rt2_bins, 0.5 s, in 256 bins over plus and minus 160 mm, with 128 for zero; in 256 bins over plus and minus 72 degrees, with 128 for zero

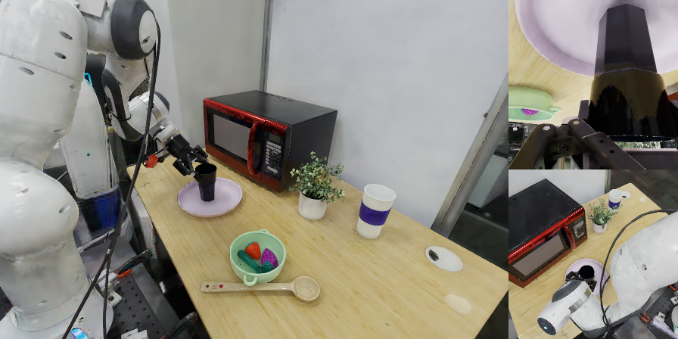R 477 234 115, 33 -67 -67, 90 44 0, 74. Camera 58 -475 598, 59 63 -50, 74 -68 1

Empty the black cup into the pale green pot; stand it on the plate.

0 128 128 125 128 128 128 141
